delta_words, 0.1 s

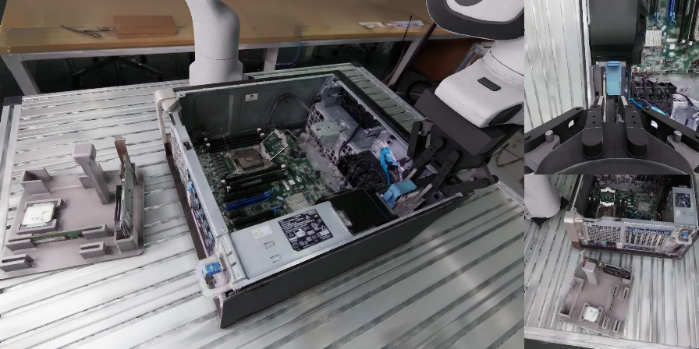R 307 299 275, 1 100 1, -41 0 91, 23. Camera 492, 11 75 65, 99 -15 0

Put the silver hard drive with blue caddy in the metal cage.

R down 11 away 1 tipaway 0 close 15
